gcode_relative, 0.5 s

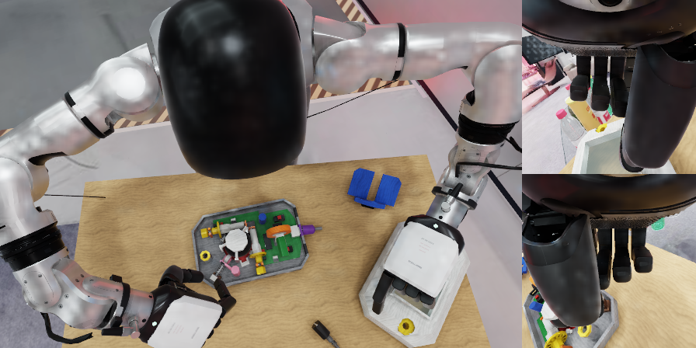R 229 -99 264, -57 11 -82, 52 82 -25, 23, tips 5 97 210, -10 165 199, -14 78 131, -32 80 122, -51 87 115. L 283 257 270, 2 -3 -100, -58 82 -3, 98, tips -45 -58 179, -69 -216 175, -50 -79 119, -66 -79 108, -83 -84 96. Camera 295 -6 895, -39 5 -92, 13 99 0

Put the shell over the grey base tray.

T1 G91 G1 X0.0 Y0.0 Z0.0 A0.0 B0.0 C0.0 S30.3
T2 G91 G1 X3.3 Y22.3 Z-2.0 A-0.1 B1.1 C5.2 S104.7
